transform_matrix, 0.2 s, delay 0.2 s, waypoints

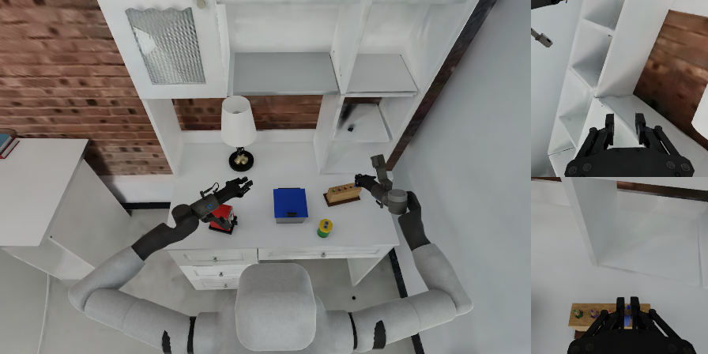R 601 -392 181, 81 20 -55, 24 -97 0, 7. L 496 70 311, 61 -79 -9, 72 60 -34, 25. Camera -96 25 1195, 57 -2 -82, -2 -100 1
right matrix: 0.533 0.241 0.811 0.601 0.132 -0.971 0.201 -0.392 0.836 0.000 -0.549 0.181; gripper: 0.007
left matrix: -0.322 0.723 0.612 0.496 -0.143 0.601 -0.786 0.070 -0.936 -0.341 -0.090 0.311; gripper: 0.025

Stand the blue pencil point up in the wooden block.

right matrix: 0.527 0.259 0.810 0.615 0.142 -0.966 0.217 -0.388 0.838 0.001 -0.545 0.176; gripper: 0.000
left matrix: -0.324 0.721 0.613 0.496 -0.146 0.602 -0.785 0.071 -0.935 -0.343 -0.090 0.311; gripper: 0.026
